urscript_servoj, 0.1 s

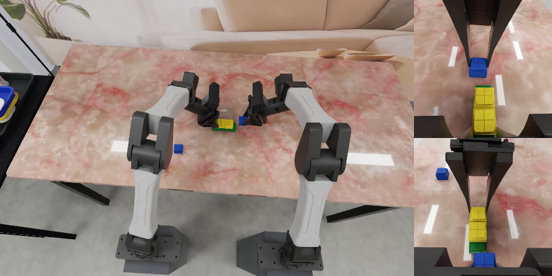R joints 2 133 109 -58 -54 -84, 468 -91 53, 5 81 -59, 100 -2 5, 29. L joints -10 134 107 -48 53 71, 460 27 37, 0 -82 -58, -100 -1 2, 29. Camera -2 45 787, 46 2 -89, 5 -100 1
servoj([0.0402, 2.3235, 1.9094, -1.0149, -0.9366, -1.4580]) # right
rq_move(155) # right
servoj([-0.1749, 2.3453, 1.8657, -0.8449, 0.9333, 1.2472]) # left
rq_move(154) # left

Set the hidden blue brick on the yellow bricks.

servoj([0.0918, 2.2285, 1.8797, -0.9830, -0.9315, -1.3243]) # right
rq_move(178) # right
rq_move(175) # left
